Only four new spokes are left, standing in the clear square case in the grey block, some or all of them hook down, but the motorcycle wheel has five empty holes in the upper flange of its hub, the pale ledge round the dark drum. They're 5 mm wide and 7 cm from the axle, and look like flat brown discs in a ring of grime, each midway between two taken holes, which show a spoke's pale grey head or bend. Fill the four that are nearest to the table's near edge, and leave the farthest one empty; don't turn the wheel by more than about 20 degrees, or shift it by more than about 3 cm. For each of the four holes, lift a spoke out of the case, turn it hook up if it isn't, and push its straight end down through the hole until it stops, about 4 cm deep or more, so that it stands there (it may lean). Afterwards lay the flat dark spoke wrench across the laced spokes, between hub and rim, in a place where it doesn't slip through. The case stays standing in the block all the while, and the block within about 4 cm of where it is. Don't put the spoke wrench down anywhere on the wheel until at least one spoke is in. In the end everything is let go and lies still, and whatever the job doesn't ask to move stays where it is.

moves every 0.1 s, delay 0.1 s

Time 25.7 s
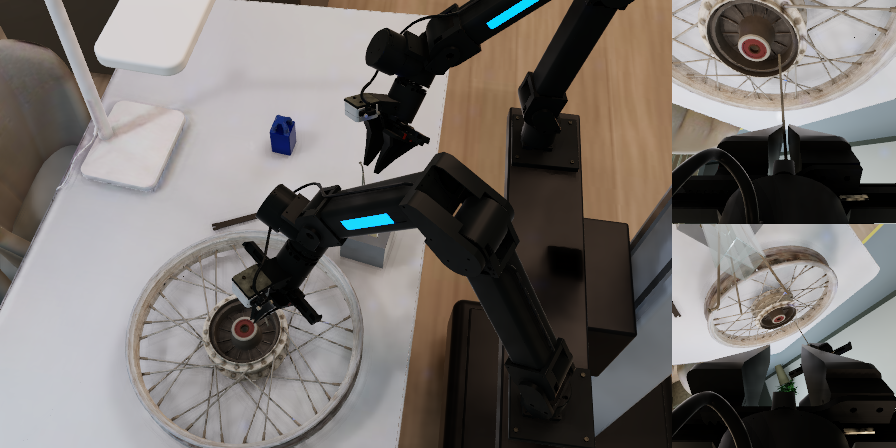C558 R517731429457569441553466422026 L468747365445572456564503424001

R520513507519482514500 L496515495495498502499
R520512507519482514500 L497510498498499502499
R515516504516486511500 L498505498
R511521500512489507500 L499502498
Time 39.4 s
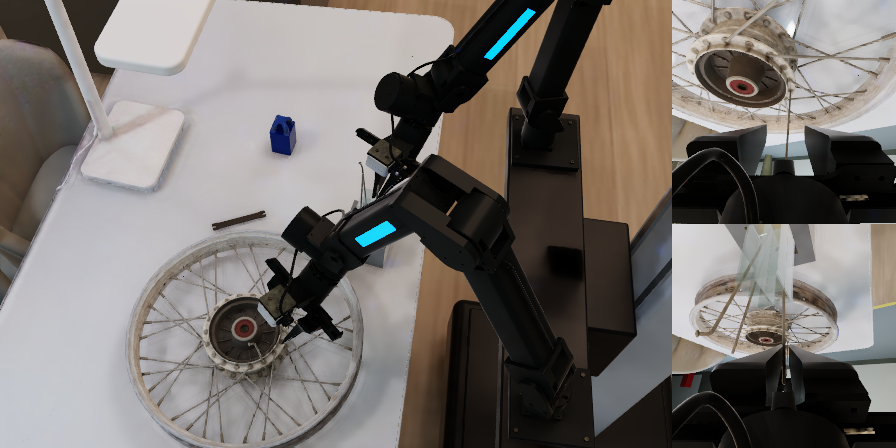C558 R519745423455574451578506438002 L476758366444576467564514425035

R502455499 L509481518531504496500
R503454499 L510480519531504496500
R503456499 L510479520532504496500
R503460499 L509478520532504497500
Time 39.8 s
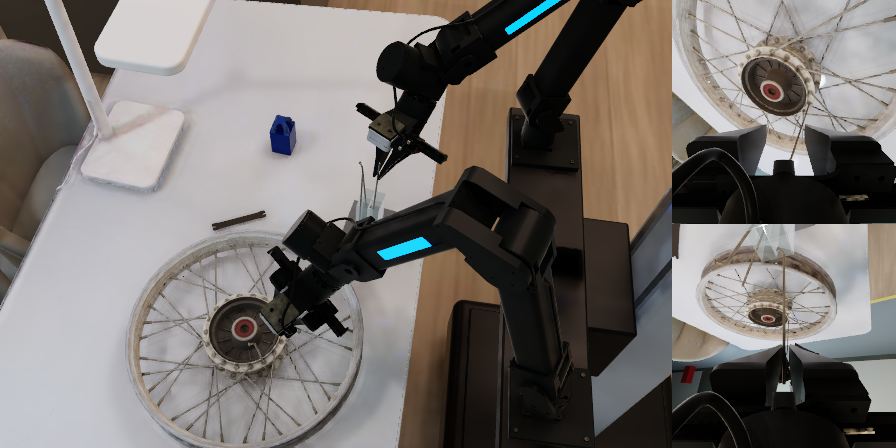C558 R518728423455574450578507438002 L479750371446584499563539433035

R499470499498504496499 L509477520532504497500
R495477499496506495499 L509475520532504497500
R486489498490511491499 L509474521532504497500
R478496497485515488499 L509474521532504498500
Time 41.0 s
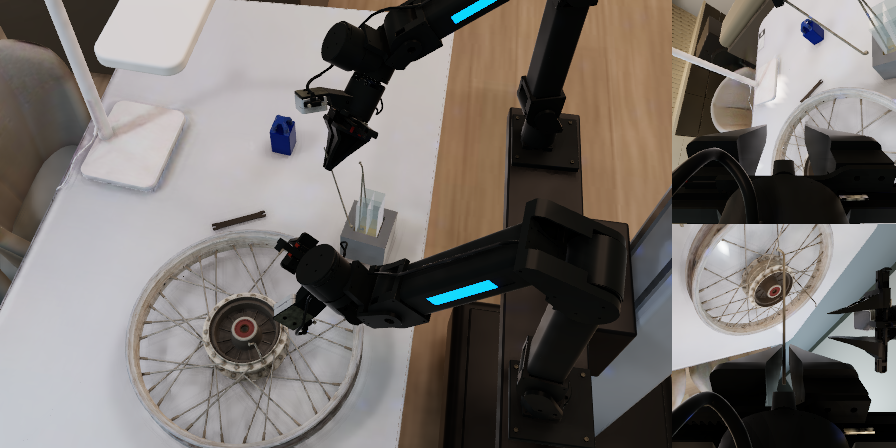C558 R497720420456566439529446421002 L486725386454551573566574490035

R474500495481520486499 L504491507
R479501494481520486499 L502493505
R486501493480520486499 L500495503
R492502492480520486499 L500495504
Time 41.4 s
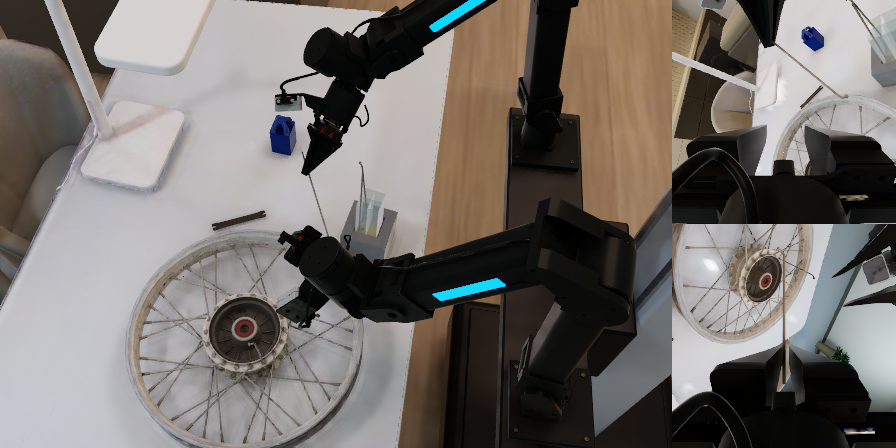C558 R489722418453560435499426433002 L488723387455551573567574490035

R495501491481519486499 L500495504
R494501491481519486499 L500495504
R493502492481520486499 L500496503
R494503493481521485499 L500496502
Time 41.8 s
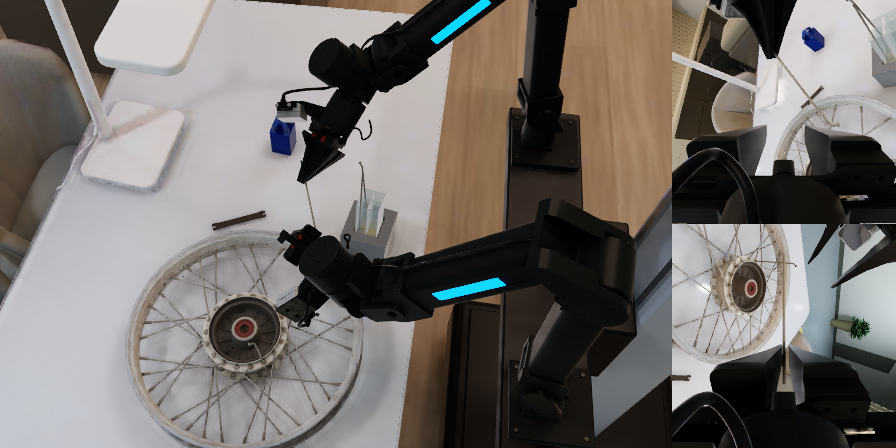C558 R488723414448553433470415456002 L487722387455551574567574490035

R493502493482521485499 L500498502
R493502494482521486499
R494503494482520486499
R494502494482519487499
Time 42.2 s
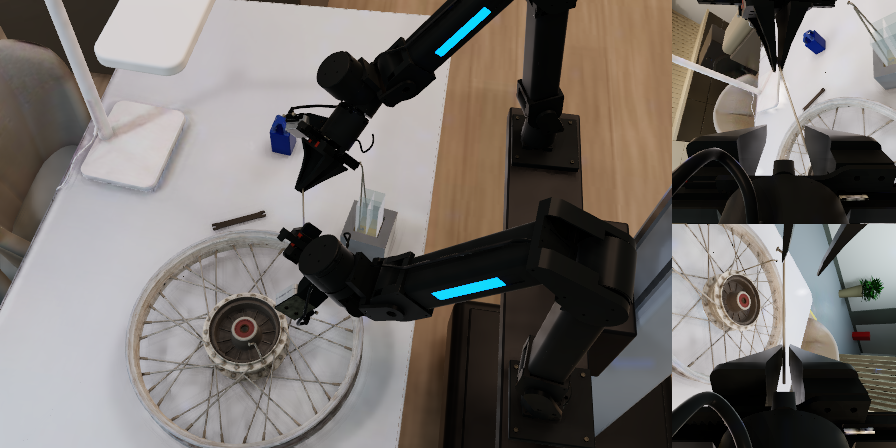C558 R487725411442549435446417485002 L487722388456550575566574490035

R494501496487515490499
R495500498491511494499
R496500500496507497499
R497500501499504499499
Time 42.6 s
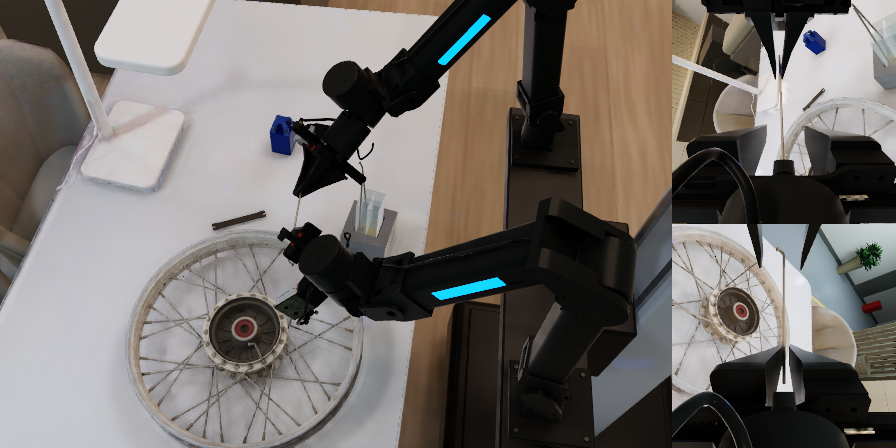C558 R486726409438547437435424508002 L487722388456550575566575490035

R498500501
R498499501
R498499501
R498499501
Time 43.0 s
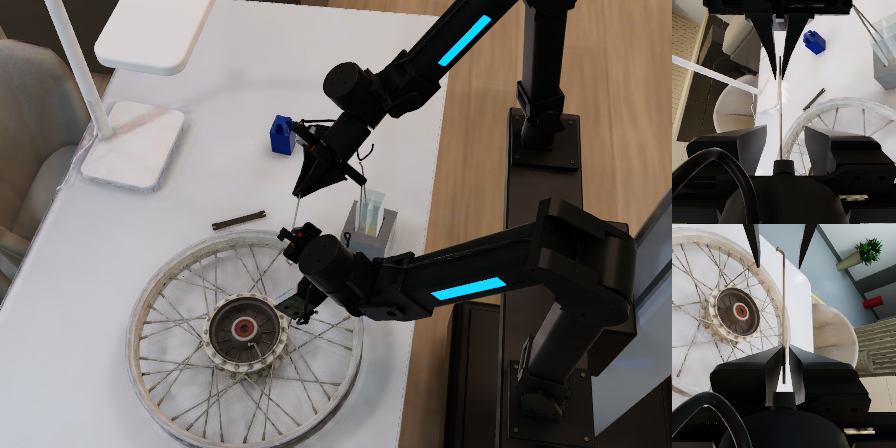C558 R486726409437547438435424508002 L487722388456550575566575490035

hold
hold
hold
hold
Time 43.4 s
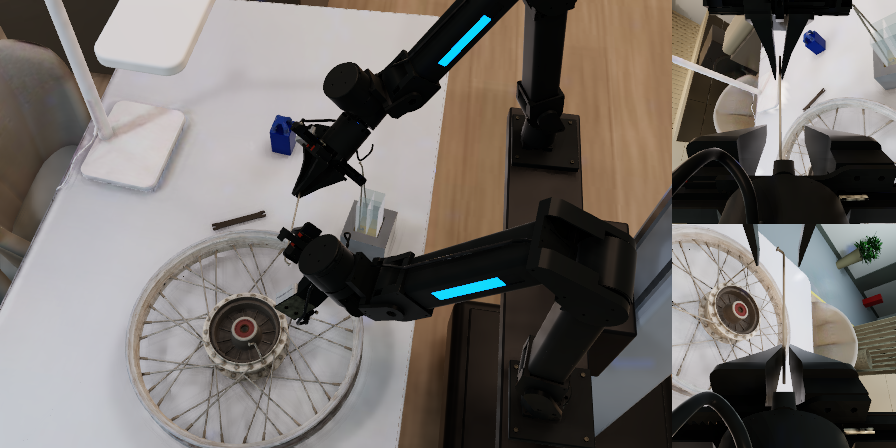C558 R486726410437547439435424509002 L487722388456550575566575490035

hold
L496504506
L493508511
L490511516
L487512517
L488510515500498501481
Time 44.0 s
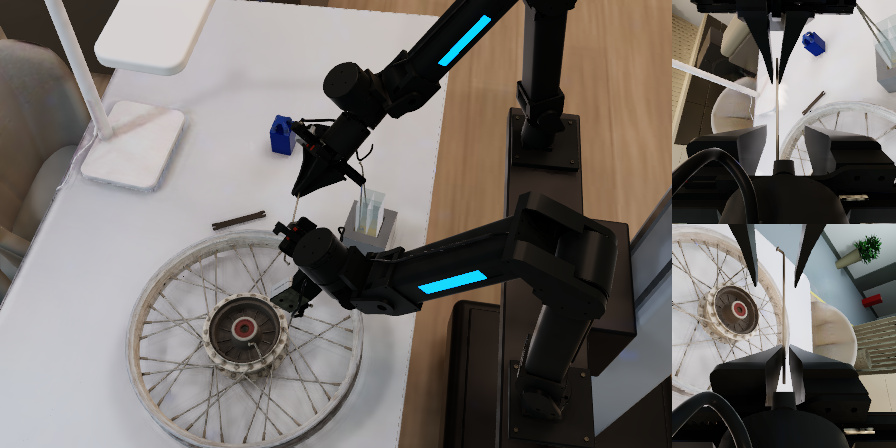C558 R486726410437547439435424509002 L485725393457550575566574489035

L489509512500498501481
L493505506500498500488
L496502501
L498501499500499500483
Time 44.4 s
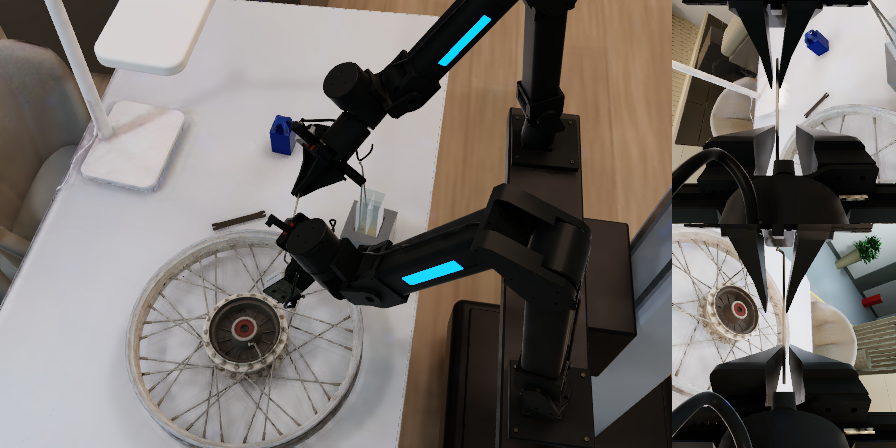C558 R486726410437547439435424509002 L482727397456549575566575489016

L499502499500499500483
L500503498499499499494
L501504498
L501504498
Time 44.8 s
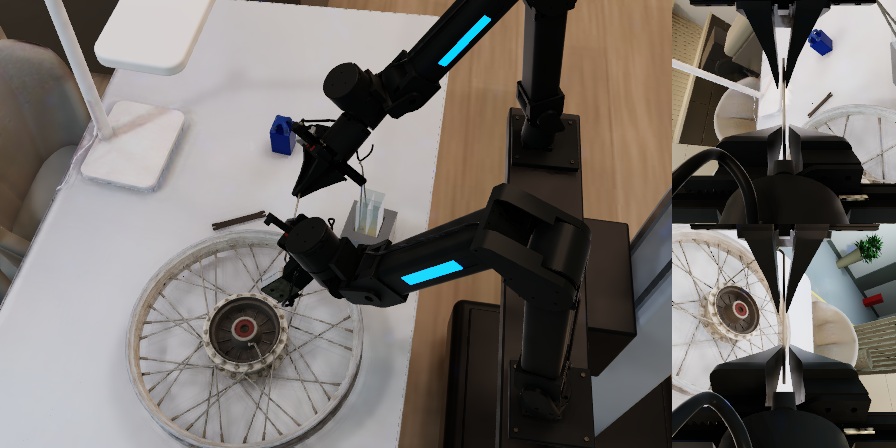C558 R486726410437547439435425509002 L482727397455548575565575490002

L501504498
L502504499
L501503499
L501503499
L501503499
L501502499
L501502499
L501502499
L500502499
L500502499
L500502499
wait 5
R499499500499500501525
R499499500499500501525
R500500501500500500517
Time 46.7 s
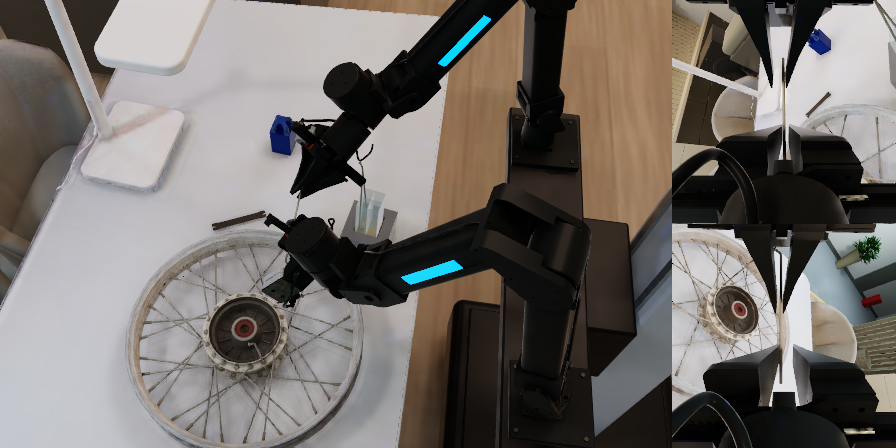C558 R486725410436546438436423509016 L482727397455550575566574490002

R503504500 L499498501
R503505500 L499497501
R503504500 L499497501
R502504500 L500496502
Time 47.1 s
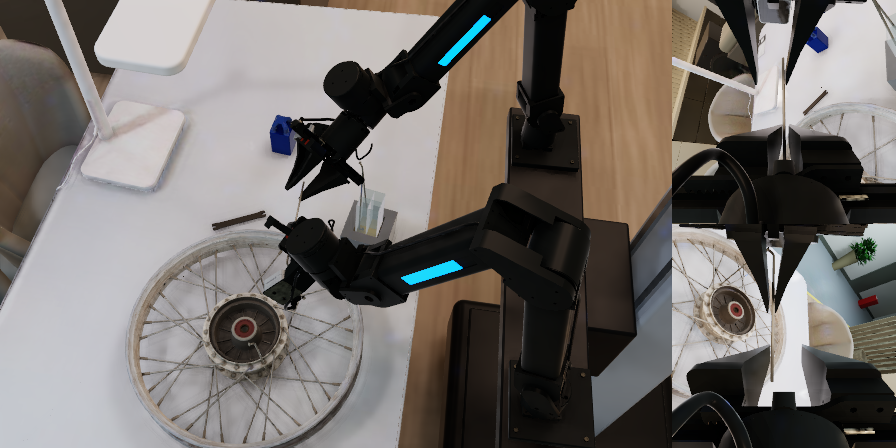C558 R485725410436545438437423509026 L482728397456551574567574490002

R503503501 L499496502
R504501502 L499496502
R512495510501499499500 L499496500
R519492518502498500500 L499497499
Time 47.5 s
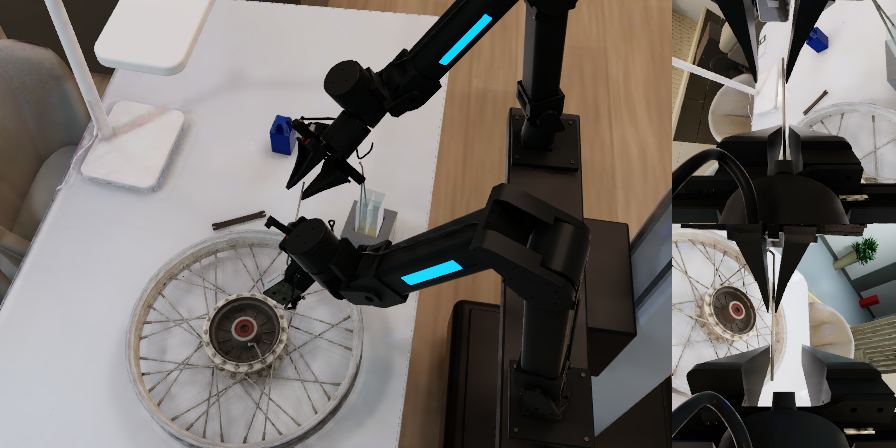C558 R486724411436546438436423509026 L482728397455550574566574490002

R521493521508492503500 L497499490498500501498
R520499520514487504500 L494500482495500501498
R517505517519482505500 L490502481487500502498
R514507515522480507500 L487502486481500503498
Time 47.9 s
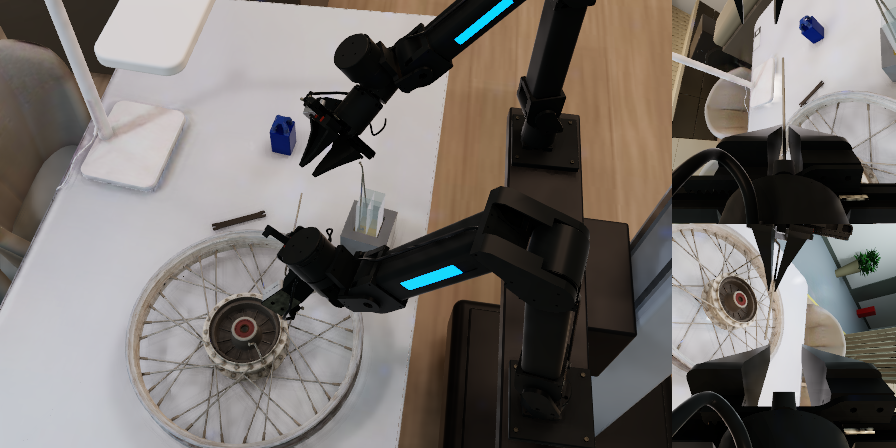C558 R491720419439548438441419495026 L481731392455555570567573486002

R512509514523479508500 L485504490475499504498
R512509514523479509500 L485508491471499503498
R513510515522477509500 L485510492470499502498
R515512514520476509500 L485511490470498502498
